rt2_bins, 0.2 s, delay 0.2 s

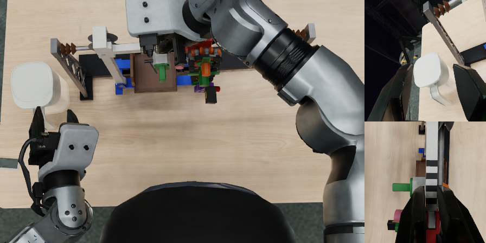R 335 53 237, -3 48 -88, 99 10 2, 11. L 230 216 206, 91 25 -34, 2 -82 -57, 42. Camera 109 20 821, 18 0 -98, 2 -100 0

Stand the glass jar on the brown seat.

0 128 128 128 128 128 128 255 128 138 116 104 141 138 120
